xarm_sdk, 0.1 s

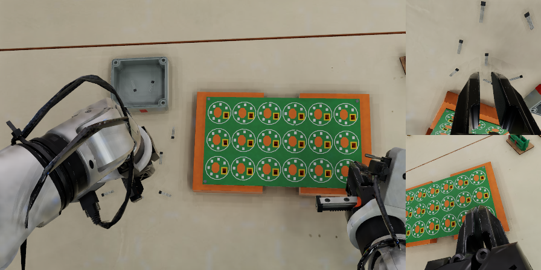R 286 -139 73, 78 7 -63, 4 -100 -6, 1. L 300 124 27, 0 -3 -100, 90 43 -1, 14. Camera 163 -12 690, 26 9 -96, 1 -100 -8
right.set_servo_cartesian([286.3, -138.8, 72.7, -174.3, -50.9, -2.0])
right.set_gripper_position(15)
left.set_servo_cartesian([299.8, 124.3, 26.6, -179.4, 1.3, 115.8])
left.set_gripper_position(149)

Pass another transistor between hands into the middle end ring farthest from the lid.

right.set_servo_cartesian([283.5, -143.6, 63.1, -178.2, -50.1, -2.0])
right.set_gripper_position(0)
left.set_servo_cartesian([299.1, 129.2, 24.2, -179.3, 0.7, 116.2])
left.set_gripper_position(153)
